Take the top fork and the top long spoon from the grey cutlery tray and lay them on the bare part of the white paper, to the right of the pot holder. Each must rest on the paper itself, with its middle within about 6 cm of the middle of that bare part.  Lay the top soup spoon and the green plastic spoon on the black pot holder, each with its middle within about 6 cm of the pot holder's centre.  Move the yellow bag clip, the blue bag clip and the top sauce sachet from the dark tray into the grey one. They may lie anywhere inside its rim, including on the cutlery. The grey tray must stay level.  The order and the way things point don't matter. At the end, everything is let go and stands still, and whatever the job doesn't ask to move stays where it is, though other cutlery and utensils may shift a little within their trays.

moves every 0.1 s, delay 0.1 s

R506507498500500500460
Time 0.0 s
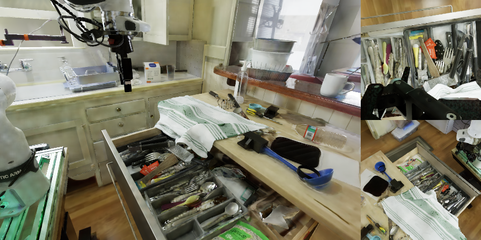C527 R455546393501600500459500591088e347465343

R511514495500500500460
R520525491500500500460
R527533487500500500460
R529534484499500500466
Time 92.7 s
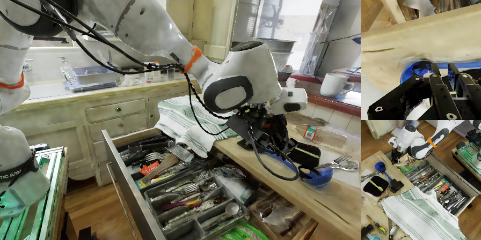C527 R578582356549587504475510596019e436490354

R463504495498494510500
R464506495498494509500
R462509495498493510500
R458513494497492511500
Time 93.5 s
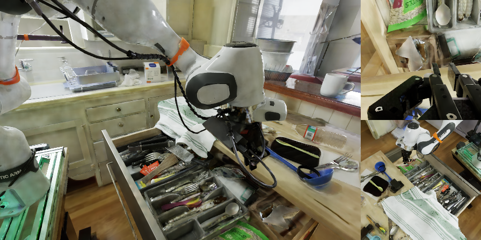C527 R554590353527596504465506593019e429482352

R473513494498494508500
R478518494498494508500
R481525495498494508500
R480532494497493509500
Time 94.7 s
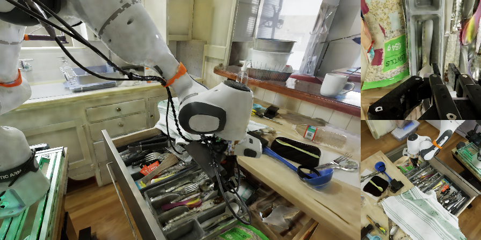C527 R534615350501600502456499590019e434487352

R521541497499496501500
R521538498499497499500
R521532498499497498500
R521526498499497497500
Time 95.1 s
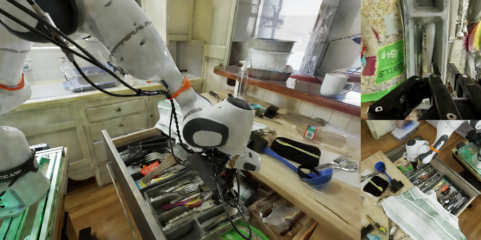C527 R534626350498600501455498589019e439493351

R521519498499497497500
R521516498499497496500
R521514498499497496500
R520514498499497496500
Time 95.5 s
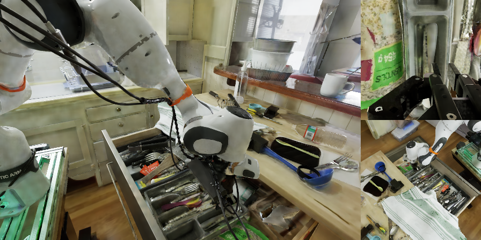C527 R534631350498600501455498589019e441497351

R519515498499497497500
R519516498499497497500
R519516498499497497500
R520513499499497496500
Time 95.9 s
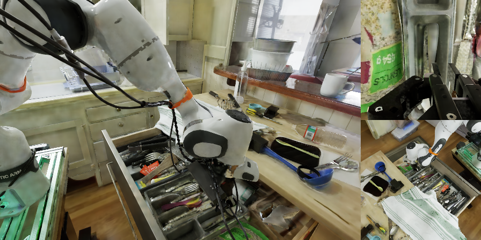C527 R534634350497600502455497589019e442498351

R519510499499497496500
R519507499499497496500
R519505498499497497500
R518505498499497497500
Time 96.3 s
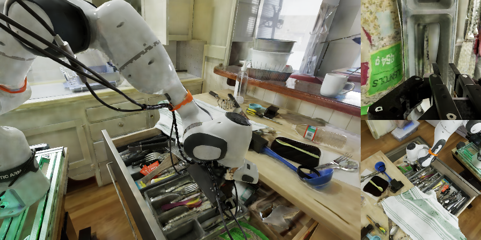C527 R535635350498600502455498589019e443499351

R518505498499497497500
R515506499499498497500
R511505499
R506504500
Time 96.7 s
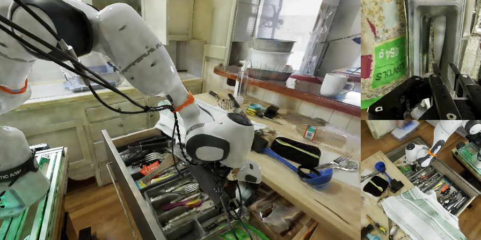C527 R538636350500600501453499588019e444501351

R503501500
hold
R499497500
R498497500
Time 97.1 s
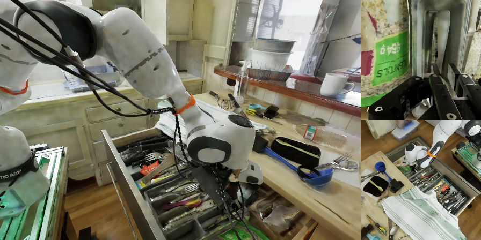C527 R540637350501600500452500588019e445503351

R498498500
R497498500
R497498500
R497498500
R497498500
R497498500
R498504500
R498510501
R498510501
R499515501
R501517502
R502517502
